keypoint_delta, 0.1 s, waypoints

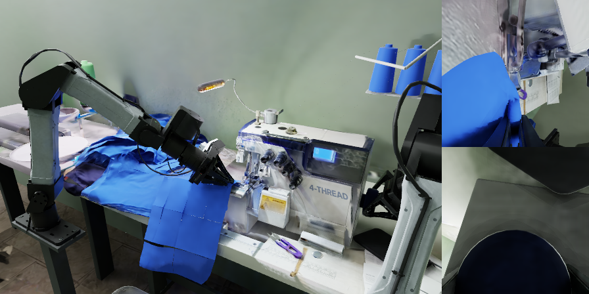R 376 429 658, -52 71 47, -51 18 -84, 72. L 19 401 721, 83 55 -9, 51 -81 -28, 8. Camera 531, 0 39 92, 100 0 0

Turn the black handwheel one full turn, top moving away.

R517503524465526448474471463 L506503514494510505502496501
